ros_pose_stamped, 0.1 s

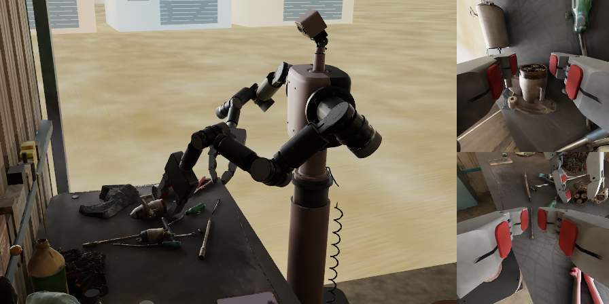R 359 -69 90, 25 79 -56, 95 -30 0, 24. L 565 18 38, 30 -54 -79, -38 69 -61, 66. Base. Camera 473 1686 856, -8 -94 -34, -100 9 0
right_pose: {position: {x: 0.3594, y: -0.0694, z: 0.0904}, orientation: {x: -0.710, y: -0.523, z: -0.381, w: 0.278}}
right_gripper: {position: 0.0241}
left_pose: {position: {x: 0.5649, y: 0.0175, z: 0.0381}, orientation: {x: -0.237, y: 0.916, z: -0.314, w: 0.081}}
left_gripper: {position: 0.0665}
base: {forward: 0.0000, left: 0.0000, turn_left: 0.000}

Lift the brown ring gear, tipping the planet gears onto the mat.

right_pose: {position: {x: 0.3595, y: -0.0695, z: 0.0903}, orientation: {x: -0.710, y: -0.523, z: -0.380, w: 0.278}}
right_gripper: {position: 0.0326}
left_pose: {position: {x: 0.5673, y: 0.0194, z: 0.0381}, orientation: {x: -0.240, y: 0.915, z: -0.313, w: 0.082}}
left_gripper: {position: 0.0485}
